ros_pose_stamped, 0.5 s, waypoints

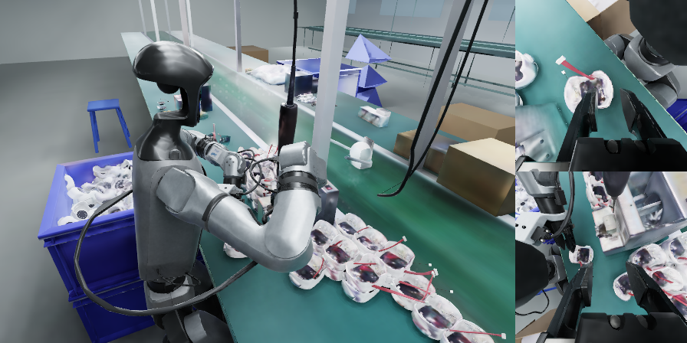R 224 -80 179, 8 60 -80, 94 -31 -14, 46. L 112 20 65, -33 -57 -76, -80 59 -9, 31. Camera -50 -572 583, 34 80 -50, 92 -39 0
right_pose: {position: {x: 0.2244, y: -0.0802, z: 0.1793}, orientation: {x: -0.782, y: -0.537, z: -0.213, w: 0.236}}
right_gripper: {position: 0.0457}
left_pose: {position: {x: 0.1123, y: 0.0196, z: 0.0646}, orientation: {x: 0.409, y: -0.844, z: 0.196, w: 0.288}}
left_gripper: {position: 0.0310}

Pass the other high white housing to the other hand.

right_pose: {position: {x: 0.2179, y: -0.0911, z: 0.1678}, orientation: {x: -0.811, y: -0.525, z: -0.158, w: 0.202}}
right_gripper: {position: 0.0317}
left_pose: {position: {x: 0.1520, y: 0.0696, z: 0.1224}, orientation: {x: 0.427, y: -0.836, z: 0.192, w: 0.286}}
left_gripper: {position: 0.0314}
